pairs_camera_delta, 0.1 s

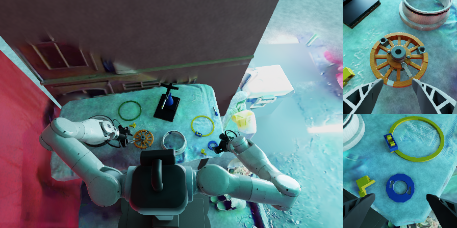R 300 200 1318, -31 9 95, 78 -54 31, 80. L -257 158 1324, 49 28 82, 30 83 -47, 44. Camera 1320, 0 -50 -86

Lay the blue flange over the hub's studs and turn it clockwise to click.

R: position x=+4 y=+4 z=+4 rotation rx=-0.5 ry=+0.1 rz=+0.2 grip=+1 | L: position x=+0 y=+0 z=+0 rotation rx=+0.1 ry=+0.0 rz=+0.0 grip=+1
